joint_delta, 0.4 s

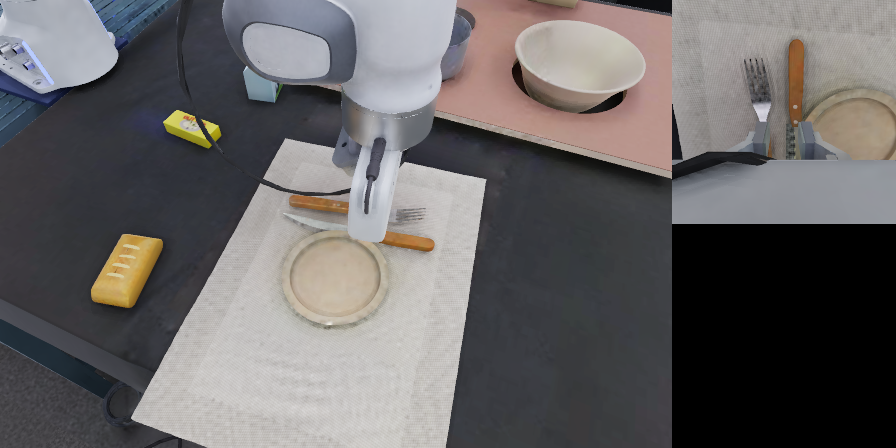R joints -45 46 36 -102 -36 136 -136, 635 -133 67, 0 0 -100, 18 -98 0, 25. Camera 727 -454 481, -25 53 -81, 92 40 -2

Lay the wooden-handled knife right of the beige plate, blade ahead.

R528548487572498479497501
